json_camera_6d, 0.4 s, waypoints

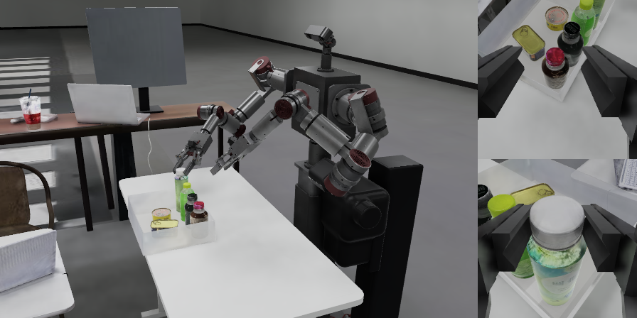R -231 49 1830, -41 73 -55, -88 -16 44, 38. L -64 33 1538, -56 51 65, 62 -26 74, 46. Camera 853, 0 -94 -34
{"right": {"position": [-0.231, 0.049, 1.830], "rotation": [-0.233, -0.667, -0.708, -0.883, -0.160, 0.441], "gripper": 0.038}, "left": {"position": [-0.064, 0.033, 1.538], "rotation": [-0.547, -0.820, 0.169, 0.621, -0.262, 0.738], "gripper": 0.046}}

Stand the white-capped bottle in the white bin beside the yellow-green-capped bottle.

{"right": {"position": [-0.231, 0.051, 1.832], "rotation": [-0.233, -0.666, -0.708, -0.883, -0.160, 0.441], "gripper": 0.058}, "left": {"position": [-0.063, 0.036, 1.539], "rotation": [-0.549, -0.819, 0.164, 0.618, -0.266, 0.740], "gripper": 0.048}}
